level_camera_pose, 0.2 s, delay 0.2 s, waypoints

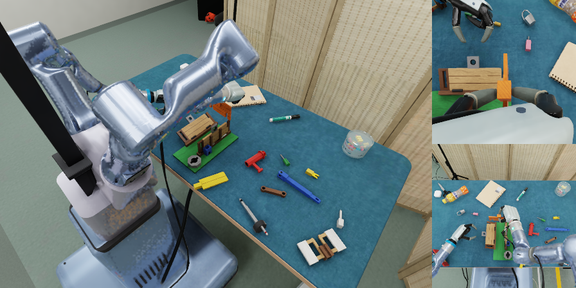R 15 594 802, -47 76 46, 69 -1 72, 17, tips -6 77 132, -4 118 139, -12 86 85, -30 85 81, -49 91 78. L -151 697 854, 67 40 -63, 69 -2 72, 40, tips -8 64 135, -6 126 143, 5 86 86, 23 87 81, 41 93 79. Camera 780, 0 73 68, 100 0 0
R504648451453576546569499572017t500500500i500500500m500500500r500500500l500500500 L462674463567540437569498572040t500500500i500500500m500500500r500500500l500500500

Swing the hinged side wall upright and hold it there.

R504649450453576545569499573000t500499500 L467677459567539436569498572044
